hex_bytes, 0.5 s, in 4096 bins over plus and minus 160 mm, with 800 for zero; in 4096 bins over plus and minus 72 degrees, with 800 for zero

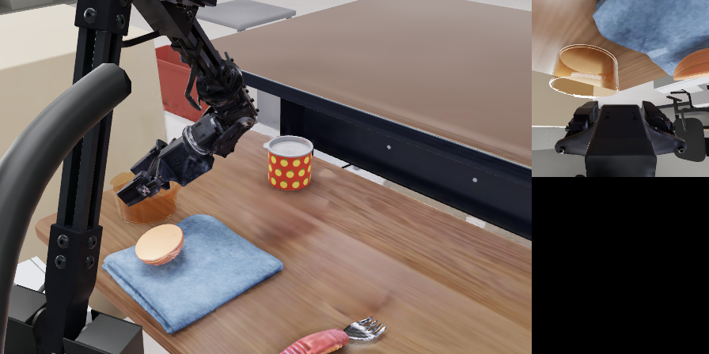R -158 347 594, -80 60 6, -7 1 -100, 55. Camera 418, 0 50 87, 100 0 0

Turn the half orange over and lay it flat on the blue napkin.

AB0AE74E07E375F722000
